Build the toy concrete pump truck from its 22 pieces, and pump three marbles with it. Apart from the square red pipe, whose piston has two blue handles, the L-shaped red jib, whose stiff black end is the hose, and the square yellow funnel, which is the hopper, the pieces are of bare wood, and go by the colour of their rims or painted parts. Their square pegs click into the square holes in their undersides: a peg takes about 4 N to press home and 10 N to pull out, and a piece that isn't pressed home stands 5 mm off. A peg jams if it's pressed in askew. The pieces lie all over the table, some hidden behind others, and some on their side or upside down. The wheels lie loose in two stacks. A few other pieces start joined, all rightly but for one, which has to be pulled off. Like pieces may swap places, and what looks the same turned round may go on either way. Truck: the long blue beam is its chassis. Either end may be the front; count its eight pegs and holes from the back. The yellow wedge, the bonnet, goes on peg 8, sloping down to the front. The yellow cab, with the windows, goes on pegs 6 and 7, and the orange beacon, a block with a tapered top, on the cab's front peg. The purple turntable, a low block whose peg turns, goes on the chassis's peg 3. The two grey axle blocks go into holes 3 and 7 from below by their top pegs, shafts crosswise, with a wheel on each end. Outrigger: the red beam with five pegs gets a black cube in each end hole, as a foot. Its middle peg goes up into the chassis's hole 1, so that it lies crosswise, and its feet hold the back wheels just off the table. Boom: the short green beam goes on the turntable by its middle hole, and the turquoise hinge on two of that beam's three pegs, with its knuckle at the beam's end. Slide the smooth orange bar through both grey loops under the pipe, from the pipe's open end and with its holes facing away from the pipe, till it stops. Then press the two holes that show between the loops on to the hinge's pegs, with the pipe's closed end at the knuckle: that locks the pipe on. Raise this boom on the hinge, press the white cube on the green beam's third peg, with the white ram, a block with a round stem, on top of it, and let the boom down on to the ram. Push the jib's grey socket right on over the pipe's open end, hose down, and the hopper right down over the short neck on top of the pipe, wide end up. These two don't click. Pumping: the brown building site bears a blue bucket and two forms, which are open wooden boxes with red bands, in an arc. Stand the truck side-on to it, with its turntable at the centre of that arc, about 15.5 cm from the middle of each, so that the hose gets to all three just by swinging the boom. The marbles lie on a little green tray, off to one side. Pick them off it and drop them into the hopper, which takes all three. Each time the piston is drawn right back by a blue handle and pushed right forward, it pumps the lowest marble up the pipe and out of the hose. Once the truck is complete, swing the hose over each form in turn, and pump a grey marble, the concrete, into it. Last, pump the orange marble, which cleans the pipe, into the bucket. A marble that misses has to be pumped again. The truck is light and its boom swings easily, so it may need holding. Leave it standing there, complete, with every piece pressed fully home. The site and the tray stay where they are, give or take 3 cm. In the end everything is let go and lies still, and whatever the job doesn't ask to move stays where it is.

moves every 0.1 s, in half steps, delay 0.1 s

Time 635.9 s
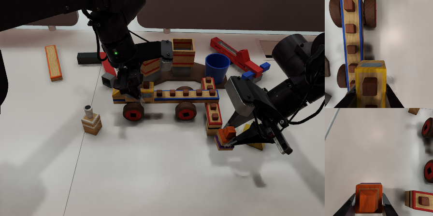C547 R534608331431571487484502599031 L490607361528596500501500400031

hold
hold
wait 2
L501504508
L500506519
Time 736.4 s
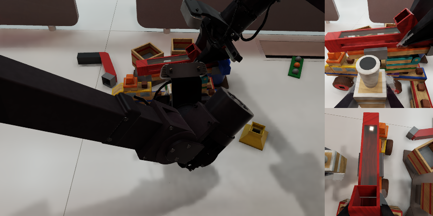C547 R518592369438578488483501599024 L509598352487534593599502513031

R498504501
R498504501
R498504501
R498504501
hold
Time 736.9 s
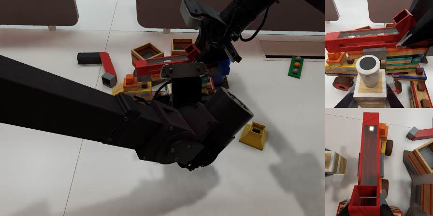C547 R518592369438578488483502599024 L509598352487534593599502513031

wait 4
R500504500
R500506500
R500508500
R502508499
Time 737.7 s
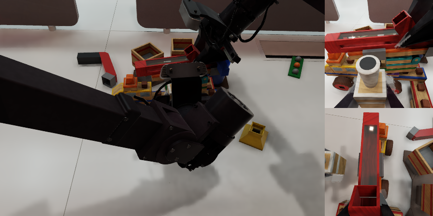C547 R517593369438578488483501599024 L509598352487534593599502513031

R502510499
R503514501
R503516501
R503518501
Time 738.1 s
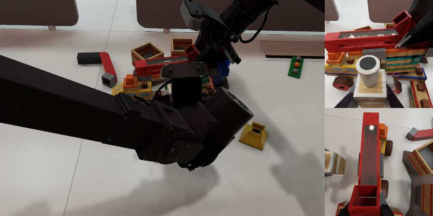C547 R517593369437577489483501599024 L509598352487534593599502513031

R503520501500498494490
R504522501500498494490
R504524501500500494490
R504526501499500492490
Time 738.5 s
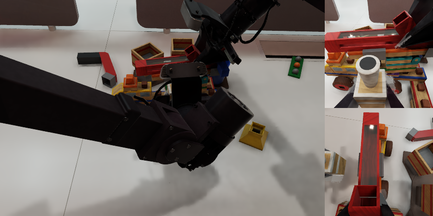C547 R517593369436576489483500599024 L509598352487534593599502513031

R504528501499500492490
R504530501499500492490
R505532503499498490490
R507532502499498490490
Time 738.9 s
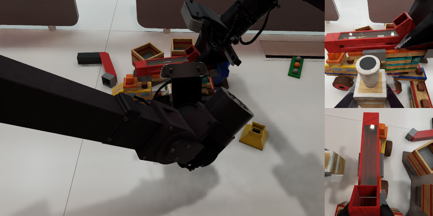C547 R517593369436576489483500599024 L509598352487534593599502513031

R507534502499500490490
R507534502499500490490
R507530502499500490490
R507528502501500489490
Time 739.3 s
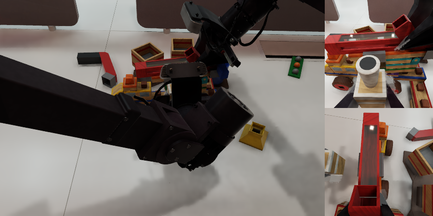C547 R517594369436576489483501599024 L509598352487534593599502513031

R507528502501500489490
R507528502499500490490
R507528502499500490490
R507528502499500490490
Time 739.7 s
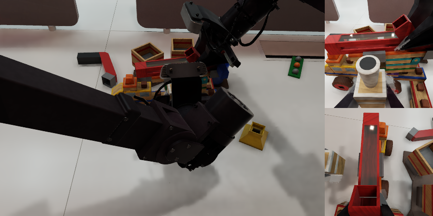C547 R517594369436576489484500599024 L509598352487534593599502513031

R507528502499500490490
R507528502499500490490
R507528502499500490490
R507528502499500490490
R507528502499500490490
R505520503499500492490
R505514503499500492490
R503506501498498494490
R503500501
R504500501499502503490
R506500500499504511490
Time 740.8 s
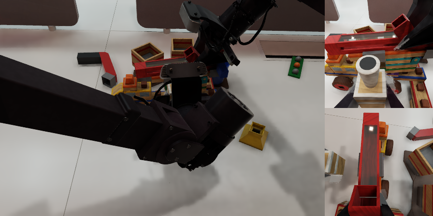C547 R517594369437576488483501599024 L509598352487534593599502513031

R507496502498508520490
R507494502497510524490
R507494502498512526490
R509494501498512526490
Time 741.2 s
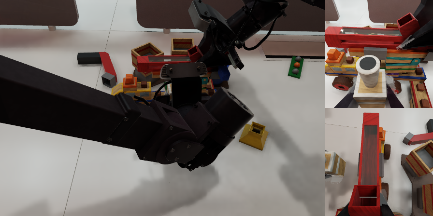C547 R519593369426566492489500599024 L509598352487534593599502513031

R509494501498510526490
R509494501498510526490
R509494501500512525490
R508494499500512525490
